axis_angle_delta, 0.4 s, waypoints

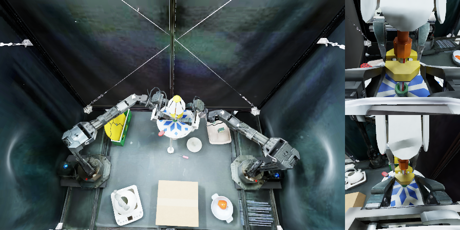R 250 -46 310, 17 94 -29, 98 -18 -1, 54. L 255 -10 312, -18 -92 -34, -98 19 2, 54. Camera -204 -2 1250, 43 0 -90, 1 -100 1

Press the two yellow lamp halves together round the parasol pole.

right position: 0.0 1.1 -0.1; rotation: 0.41 0.42 0.81 0.2; gripper: 1.3
left gripper: 1.3
